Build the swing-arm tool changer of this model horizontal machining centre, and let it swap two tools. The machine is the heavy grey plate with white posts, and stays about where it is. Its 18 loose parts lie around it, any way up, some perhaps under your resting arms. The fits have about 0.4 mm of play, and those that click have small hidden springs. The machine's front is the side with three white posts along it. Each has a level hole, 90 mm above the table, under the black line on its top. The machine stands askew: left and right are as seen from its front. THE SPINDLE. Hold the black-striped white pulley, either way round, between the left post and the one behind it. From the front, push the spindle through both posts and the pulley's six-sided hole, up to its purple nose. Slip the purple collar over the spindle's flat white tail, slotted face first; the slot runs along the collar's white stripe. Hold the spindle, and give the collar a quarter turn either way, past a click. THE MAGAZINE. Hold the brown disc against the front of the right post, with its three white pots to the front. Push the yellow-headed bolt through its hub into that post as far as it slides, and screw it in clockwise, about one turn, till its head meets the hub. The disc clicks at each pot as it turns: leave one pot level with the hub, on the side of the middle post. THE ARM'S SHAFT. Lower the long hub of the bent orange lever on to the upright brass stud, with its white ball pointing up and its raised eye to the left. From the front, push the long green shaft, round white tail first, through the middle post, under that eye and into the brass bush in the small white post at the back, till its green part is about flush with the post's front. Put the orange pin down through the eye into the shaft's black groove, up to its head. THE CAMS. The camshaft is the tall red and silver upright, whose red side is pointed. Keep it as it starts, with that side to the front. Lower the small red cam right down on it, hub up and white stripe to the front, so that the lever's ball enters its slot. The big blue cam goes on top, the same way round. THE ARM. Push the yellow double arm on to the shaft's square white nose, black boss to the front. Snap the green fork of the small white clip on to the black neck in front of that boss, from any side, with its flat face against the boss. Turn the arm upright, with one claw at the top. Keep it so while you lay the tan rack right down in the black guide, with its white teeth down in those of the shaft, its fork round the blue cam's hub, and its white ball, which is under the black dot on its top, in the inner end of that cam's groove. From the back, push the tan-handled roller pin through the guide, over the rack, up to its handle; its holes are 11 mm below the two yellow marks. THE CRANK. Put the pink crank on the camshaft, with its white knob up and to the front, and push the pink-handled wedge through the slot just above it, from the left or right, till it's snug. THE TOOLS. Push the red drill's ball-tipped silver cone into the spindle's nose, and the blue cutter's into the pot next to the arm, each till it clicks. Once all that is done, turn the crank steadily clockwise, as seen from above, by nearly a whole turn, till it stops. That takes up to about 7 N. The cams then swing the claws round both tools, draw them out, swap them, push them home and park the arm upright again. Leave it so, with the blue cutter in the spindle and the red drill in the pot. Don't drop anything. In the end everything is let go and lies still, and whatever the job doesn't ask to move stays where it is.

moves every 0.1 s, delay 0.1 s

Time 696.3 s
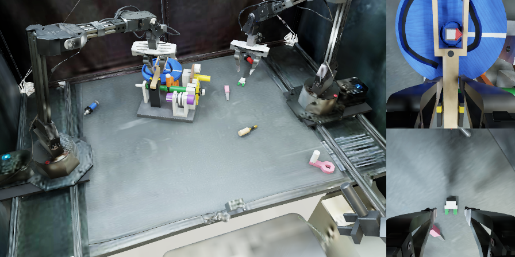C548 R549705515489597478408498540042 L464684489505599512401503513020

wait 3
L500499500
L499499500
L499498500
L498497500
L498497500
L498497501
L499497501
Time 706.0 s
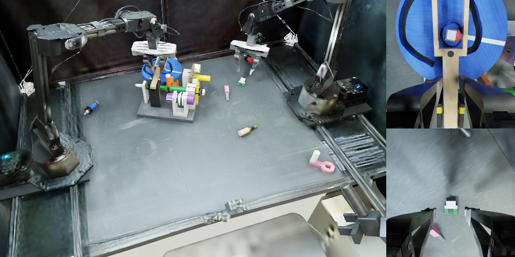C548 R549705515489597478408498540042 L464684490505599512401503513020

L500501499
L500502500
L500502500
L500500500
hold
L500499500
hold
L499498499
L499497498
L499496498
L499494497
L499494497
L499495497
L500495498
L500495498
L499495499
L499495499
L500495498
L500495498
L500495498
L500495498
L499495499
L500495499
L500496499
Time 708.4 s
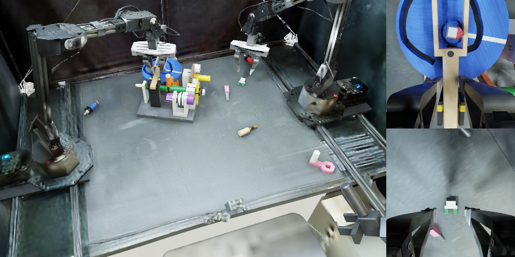C548 R549705515489597478408498540042 L463684489504599511401503513020

L500496499
L500496499
L500497499
L500497500
L500497500
L500497500
L500498500
L500498500
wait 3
L500501500
L500502500
L500503500
L500504501
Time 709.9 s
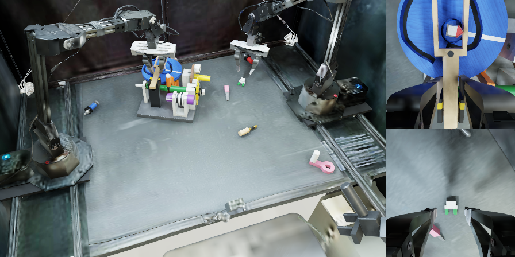C548 R549705515489597478408498540042 L463683489505599512401503513020

L500503501
L500502501
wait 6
L500502501
L500502501
L500503500
L499504500
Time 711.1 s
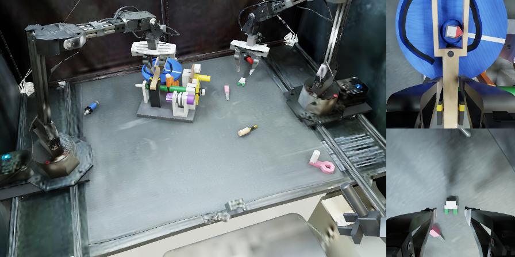C548 R549705515489597478408498540042 L463684489505599512401503513020

L499503500
L499502500
L499502500
L499502500
L499502500
L499502500
L499502500
hold
L500500500
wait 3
L501498500
L501497500
L501497501
L501498501
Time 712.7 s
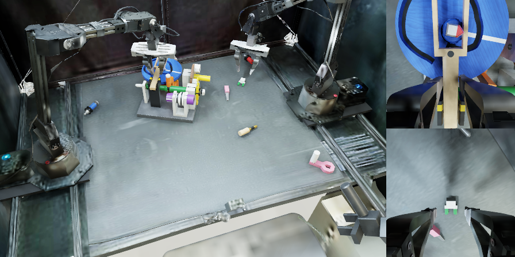C548 R549705515489597478408498540042 L463684488505599512401503513020

L502498502
L502498502
L501498502
L501498502
L501498502
L501498502
L501498502
L501499502
L501499502
hold
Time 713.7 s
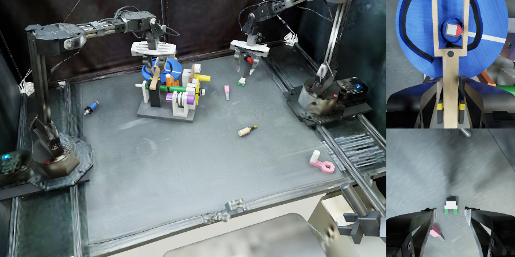C548 R549705515489597478408498540042 L463684488504599512401503513020

L500501501
L501502501
L501503501
L501504501
L500503501
L501502500
L501502499
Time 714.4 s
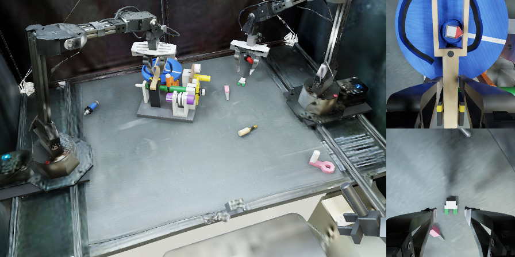C548 R549705515489597478408498540042 L463684489504599512401503514020

L500502500
L500502500
L501502499
L501502499
L500502500
L500502500
L501502499
L501502499
L500502500
L500502500
L501502499
L501502499
L500502500
L500502500
L501502499
L501502499
L500502500
L500502500
L501502499
L501502499
L500502500
L500502500
L501501500500502500490
L502500501500503500490
L502501502
L502501502
L501500502
L502500502
L501501502
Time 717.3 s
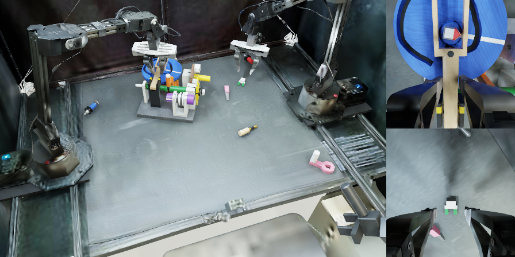C548 R549705515489597478408498540042 L464685489504599512401502515020

L501500502
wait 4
L501501500
L501502500
L501502500
L501503500
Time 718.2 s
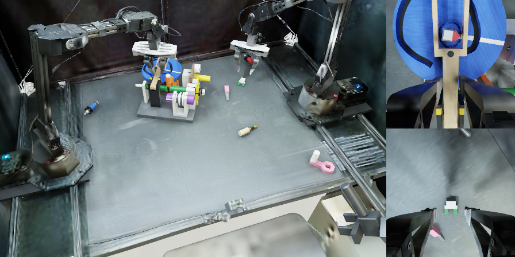C548 R549705515489597478408498540042 L464685490504599512401503516020

L500503500
L500504499
L500504499
L500500500
L500500500
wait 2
L500501499
L499501499
L499503499
L499504499
L499505499
L499506499
L500500500
hold
L499500499
hold
L499501498
L498501497
L497502497
L498502497
L498504497
L497505497
L500500500
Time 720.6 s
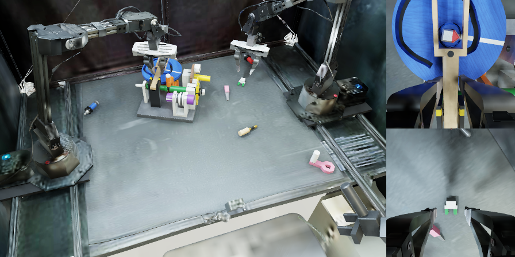C548 R549705515489597478408498540042 L464685490505599512401503516020

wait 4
L499500498
L497501497
L498501496
L498501497
L497501497
L497501497
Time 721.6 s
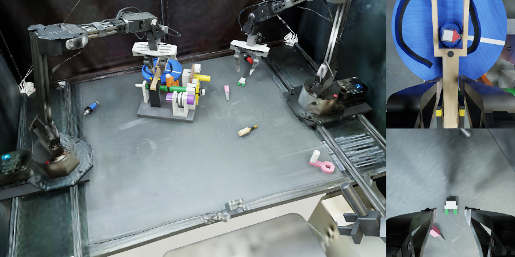C548 R549705515489597478408498540042 L464685490505599512401503516020

L498501497
L498499498
L498499498
L498499498
L498499498
L498499498
L498499498
L498500498
L498499498
